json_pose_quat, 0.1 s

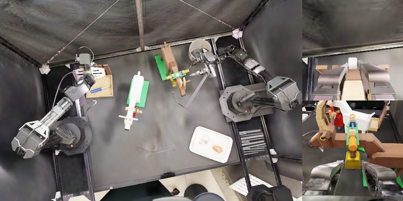R 192 -206 208, -13 86 -49, 99 15 -1, 33. L 329 280 174, 64 -9 -76, -13 -99 0, 16. Camera -89 61 1346, 15 -4 -99, -19 -98 1
{"right": {"position": [0.192, -0.206, 0.208], "rotation": [0.387, -0.566, -0.651, -0.327], "gripper": 0.033}, "left": {"position": [0.329, 0.280, 0.174], "rotation": [0.022, 0.936, -0.063, 0.346], "gripper": 0.016}}

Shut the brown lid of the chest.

{"right": {"gripper": 0.034}, "left": {"position": [0.292, 0.286, 0.171], "rotation": [0.022, 0.937, -0.067, 0.342], "gripper": 0.005}}
